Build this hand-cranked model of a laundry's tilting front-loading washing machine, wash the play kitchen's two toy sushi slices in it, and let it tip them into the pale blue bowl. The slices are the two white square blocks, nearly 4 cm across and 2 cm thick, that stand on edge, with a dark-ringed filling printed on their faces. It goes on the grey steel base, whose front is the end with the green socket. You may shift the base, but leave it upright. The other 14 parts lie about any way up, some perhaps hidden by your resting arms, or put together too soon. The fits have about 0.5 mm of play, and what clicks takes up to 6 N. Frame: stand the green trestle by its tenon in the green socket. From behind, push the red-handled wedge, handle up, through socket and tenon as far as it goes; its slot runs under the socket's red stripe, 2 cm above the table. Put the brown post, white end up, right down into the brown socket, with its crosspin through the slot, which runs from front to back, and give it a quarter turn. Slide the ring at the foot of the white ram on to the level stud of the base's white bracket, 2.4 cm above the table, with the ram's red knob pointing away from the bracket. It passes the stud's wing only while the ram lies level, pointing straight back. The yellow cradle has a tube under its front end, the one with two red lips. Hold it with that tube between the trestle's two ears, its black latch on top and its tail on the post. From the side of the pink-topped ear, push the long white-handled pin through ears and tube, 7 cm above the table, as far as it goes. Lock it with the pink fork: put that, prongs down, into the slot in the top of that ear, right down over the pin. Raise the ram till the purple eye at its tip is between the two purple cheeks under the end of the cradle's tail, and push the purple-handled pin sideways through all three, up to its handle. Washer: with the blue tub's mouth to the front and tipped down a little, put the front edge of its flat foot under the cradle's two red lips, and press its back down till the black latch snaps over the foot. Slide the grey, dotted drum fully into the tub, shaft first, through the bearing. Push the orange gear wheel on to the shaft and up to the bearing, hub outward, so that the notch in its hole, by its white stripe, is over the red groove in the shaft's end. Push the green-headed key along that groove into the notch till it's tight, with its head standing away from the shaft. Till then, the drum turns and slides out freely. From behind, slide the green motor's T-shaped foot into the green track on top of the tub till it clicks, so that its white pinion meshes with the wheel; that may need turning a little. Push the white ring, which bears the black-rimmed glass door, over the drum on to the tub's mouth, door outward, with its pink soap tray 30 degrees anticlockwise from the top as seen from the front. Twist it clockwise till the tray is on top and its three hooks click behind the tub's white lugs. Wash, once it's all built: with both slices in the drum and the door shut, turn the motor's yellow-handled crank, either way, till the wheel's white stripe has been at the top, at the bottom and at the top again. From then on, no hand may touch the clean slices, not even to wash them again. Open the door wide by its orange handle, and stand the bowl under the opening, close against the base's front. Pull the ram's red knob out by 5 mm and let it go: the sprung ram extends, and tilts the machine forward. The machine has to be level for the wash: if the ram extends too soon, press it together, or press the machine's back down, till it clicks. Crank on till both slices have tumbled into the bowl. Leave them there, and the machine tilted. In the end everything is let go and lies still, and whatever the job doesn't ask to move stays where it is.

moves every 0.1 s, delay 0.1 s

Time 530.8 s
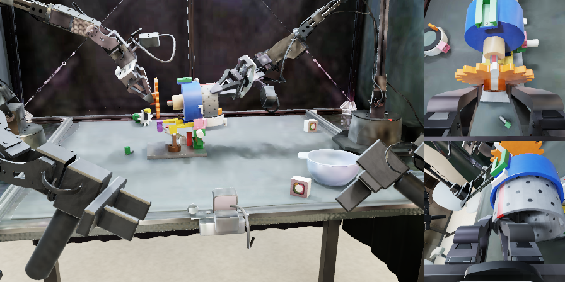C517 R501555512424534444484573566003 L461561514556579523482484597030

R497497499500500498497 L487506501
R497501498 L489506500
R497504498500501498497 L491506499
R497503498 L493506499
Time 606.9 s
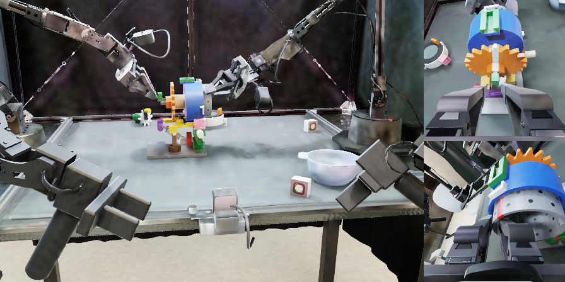C517 R497555511424533444483573566003 L463559515567571521484486598017

L497503500
L498503500
L497504499
L498503499
L498503499
L497504499
L498503500
L498503499
L498503499
L498504500
L497504499
L497504499
L498503500
L498503499
L498503499499500502484
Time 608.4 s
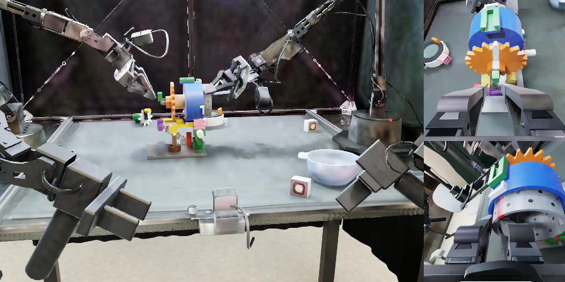C517 R497555511424533444483573566003 L462559515567571522484486598017

L498503500499500502483
L498503499500501502494
L498502500
L500502500
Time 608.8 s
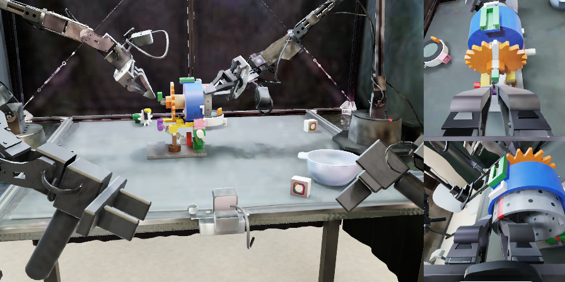C517 R497555511424533444483573566003 L462560515567571521484486598000

L502501500
L504500500
L505499500
L507497500
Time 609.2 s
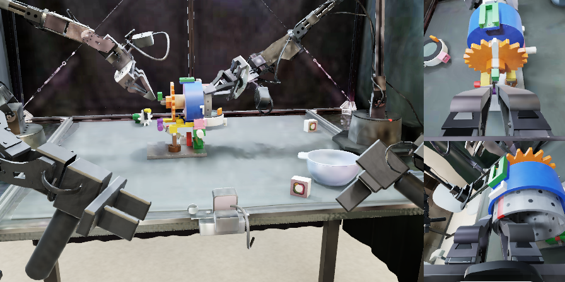C517 R497555511424533444483573566003 L462561515566572521485485598000

L507496500
L507496500
L507497500
L508496499
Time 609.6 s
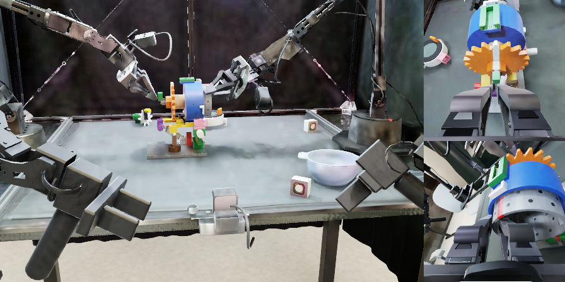C517 R497555511424533444483573566003 L464561516566572521485485598000

L508496499
L508496499
L508496499
L508496499
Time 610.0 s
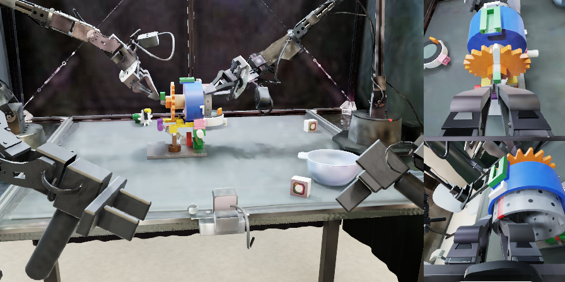C517 R497555511424533444483573566003 L465561516565572521484485598000

L509495499
L508494498
L508493498
L508492498
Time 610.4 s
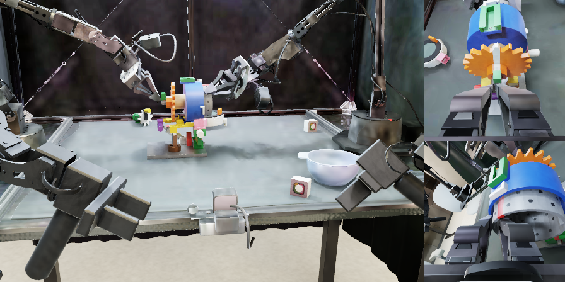C517 R497555511424533444483573566003 L466562517565573521484485598000

L507492498
L507492498
L507492498
L507492498
L507492498
L507492498
L507492498
L507492498
L507492498
L507492498
L495490497500501497540
L484489497500501497540
L473484502499499498540
L465485509498498501522
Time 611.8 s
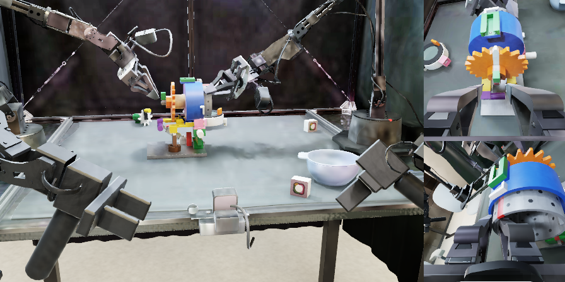C517 R497555511424533444483573566003 L463558516567571521484486598037

L468487512498497502509
L476491515494492503500
L483494518491488505500
L489494521489485505500
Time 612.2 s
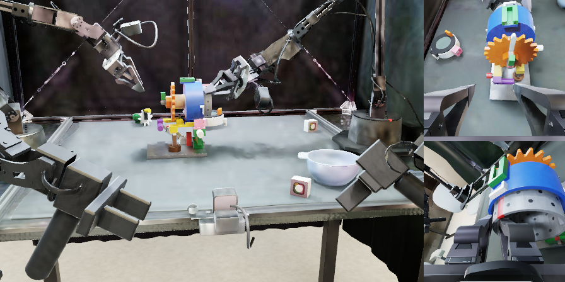C517 R497555511424533444483573566003 L452554522563574523476490597052

L494494521489484504500
L496496521489483504500
L497495521490483504500
L496495521491483504500
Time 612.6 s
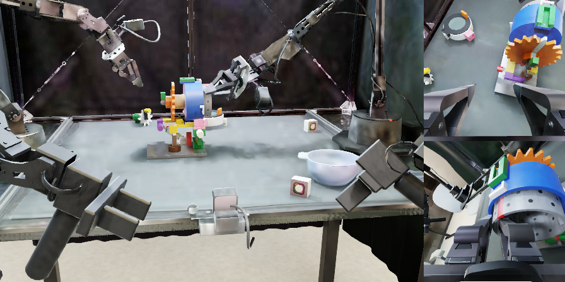C517 R497555511424533444483573566003 L450553528555579525458500591052

L496496521491483504500
L496495522491483504500
L496495522491483504500
L496495523491483503500
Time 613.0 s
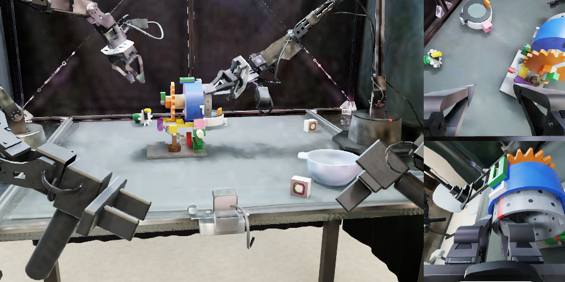C517 R497555511424533444483573566003 L448553535546585526439508579052

L496495522492483503500
L496494523492482503500
L496494522492483504500
L496494522493483504500
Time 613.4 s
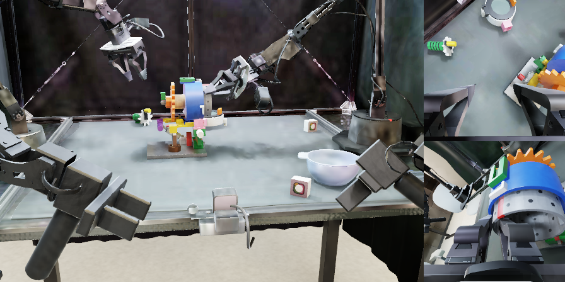C517 R497555511424533444483573566003 L447552543537589526423514562052

L496494523493482503500
L496493523493482503500
L494494523493482503500
L494494523494482503500
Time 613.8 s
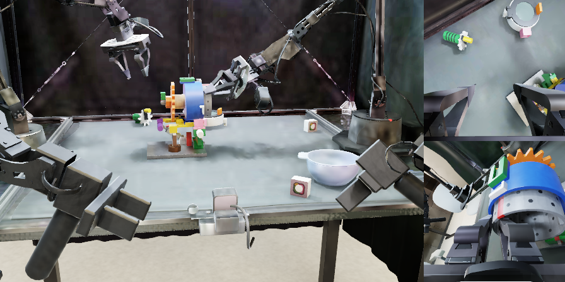C517 R497555511424533444483573566003 L445551551527593525410515541052

L495493523495481503500
L495493523495481503500
L495493523495482503500
L494493523496482503500
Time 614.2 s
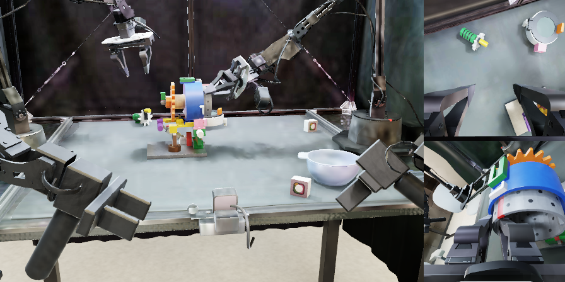C517 R497555511424533444483573566003 L444551558518596523403515517052

L494493524496481503500
L494494523496481503500
L494494523497481503500
L493499523498481503500
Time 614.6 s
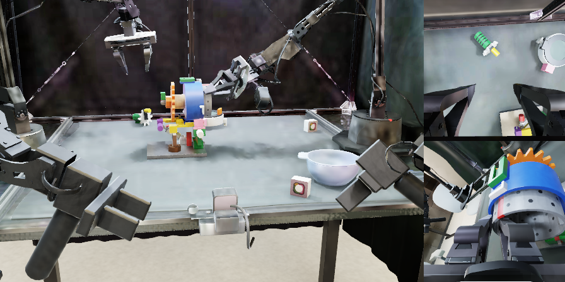C517 R497555511424533444483573566003 L442550567510597521401512492052

L493504524498481503500
L494513523498481503500
L494520523499481503500
L494526521499483503500
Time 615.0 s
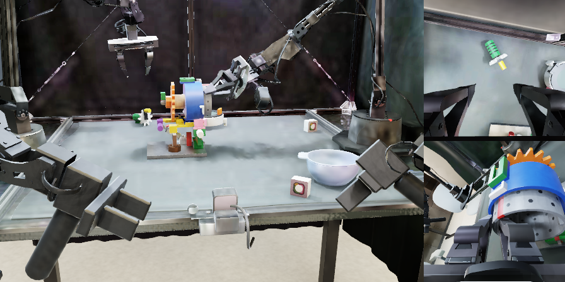C517 R497555511424533444483573566003 L441555575501598519406508468052

L495528520500485502500
L495527518500486502500
L495525517501487502500
L495523515501488502500
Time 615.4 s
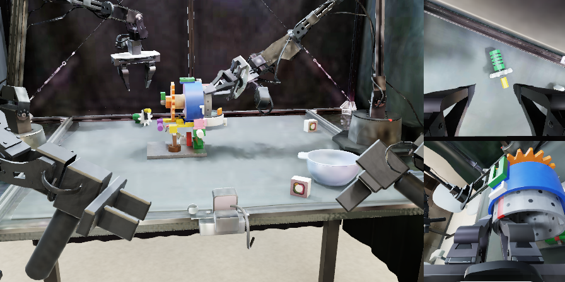C517 R497555511424533444483573566003 L439567582495598517414505450052

L496521514501489501500
L495518513501490501500
L496514512501491501500
L497509509501493501500
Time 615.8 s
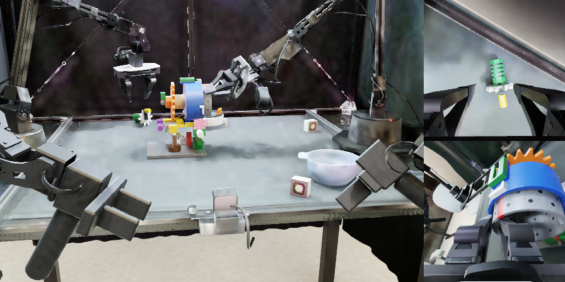C517 R497555511424533444483573566003 L438577586491598516421503438052

L498506508501494501500
L497503508501495501500
L498501507502496500500
L498498505
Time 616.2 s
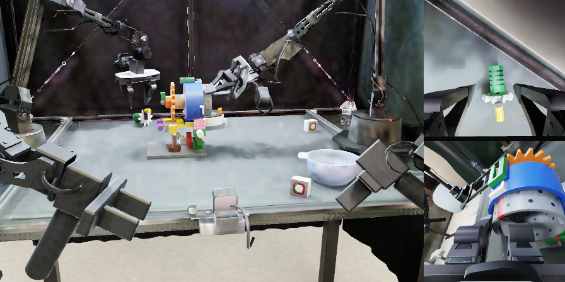C517 R497555511424533444483573566003 L438582589489598516426503433052

L498497505501498500500
L497499504500497501500
L498497503
L498496503
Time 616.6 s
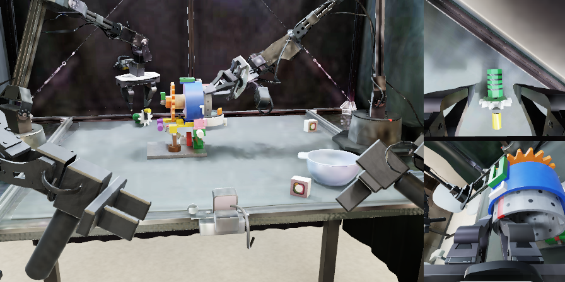C517 R497555511424533444483573566003 L437584590489598516428503431052

L498496504501498500500
L498496505501497500500
L498496505
L498494503
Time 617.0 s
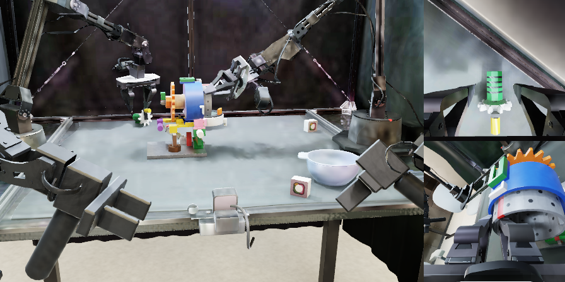C517 R497555511424533444483573566003 L437586591488598515430502429052

L498493502
L499492502
L499492502
L499492501
L499492501
L499492501
L499492501
L499492501
L499492501
L499492502
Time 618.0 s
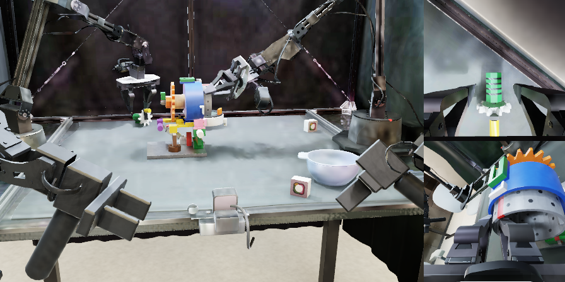C517 R497555511424533444483573566003 L437586591488598515430502429052

L500492502
L500492502
L500493501
L500494501
L500493501
L500493501
L500494501
L500493501
L500494501
L500495501
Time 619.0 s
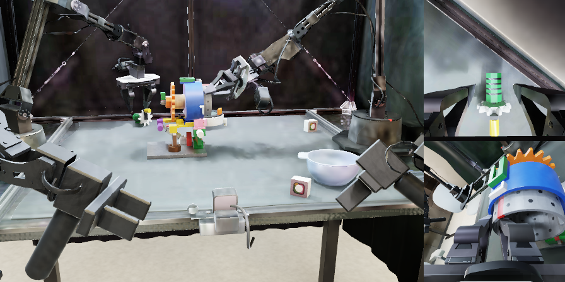C517 R497555511424533444483573566003 L437586591487598515430502429052

L500495501
L500495501
L500495501
L500495501
L500495501
L500495501
L500496501
L500496501
L500496501
L500497501
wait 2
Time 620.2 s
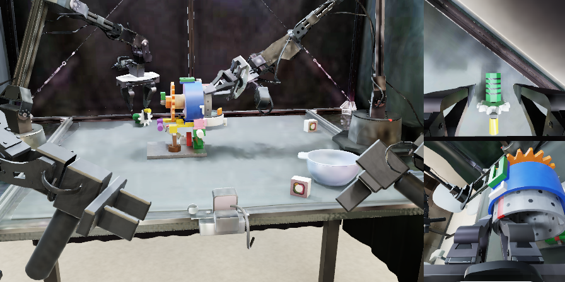C517 R497555511424533444483573566003 L437585591488598516430503428052

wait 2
L499508500500500501494
L498514500500500501494
L497515499
L496519497
